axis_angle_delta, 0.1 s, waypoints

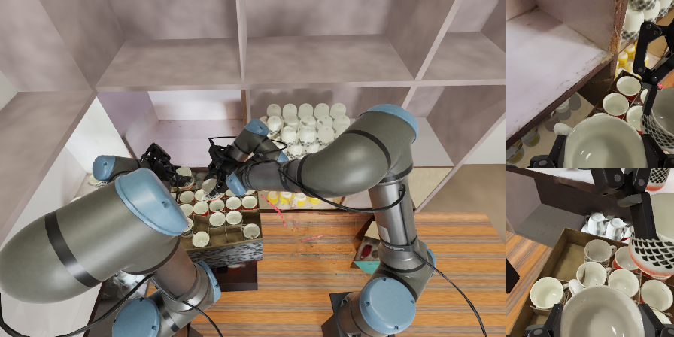R 468 165 114, -24 67 -71, 94 34 0, 68. L 511 258 153, 44 -55 -71, -77 -63 1, 67. Camera -124 11 942, 63 -2 -78, -7 -100 -3

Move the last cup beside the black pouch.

right position: -1.5 4.7 0.5; rotation: -0.01 0.00 1.00 14.5; gripper: 3.0
left position: -7.3 3.6 1.7; rotation: 0.04 -0.25 -0.97 2.0; gripper: 3.1
